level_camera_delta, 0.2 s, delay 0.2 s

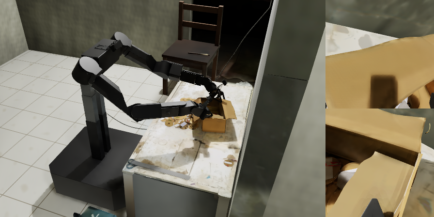R 298 1096 1528, 78 56 30, 35 1 -94, 0. L 397 1110 1706, 56 48 -67, -42 -53 -74, 99. Camera 1210, 0 56 83, 100 0 0

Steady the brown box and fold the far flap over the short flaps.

R500500501500500500500 L501499499501500500501
